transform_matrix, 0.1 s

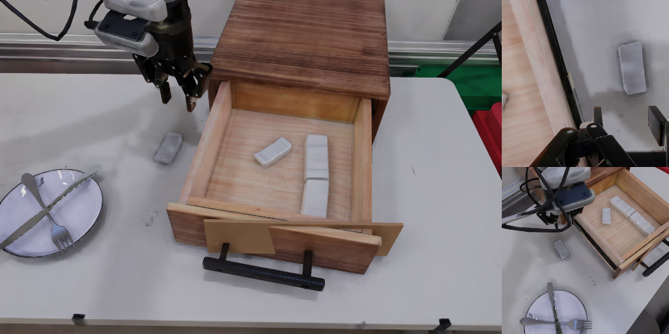R 558 140 131, 2 2 -100, -4 100 2, 48. Camera 111 -216 607, 58 27 -77, 43 -90 0
matrix: -0.999 -0.041 0.021 0.558 -0.040 0.999 0.020 0.140 -0.021 0.019 -1.000 0.131; gripper: 0.048

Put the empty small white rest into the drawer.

matrix: -0.989 -0.145 0.005 0.546 -0.145 0.989 0.007 0.163 -0.006 0.006 -1.000 0.071; gripper: 0.049
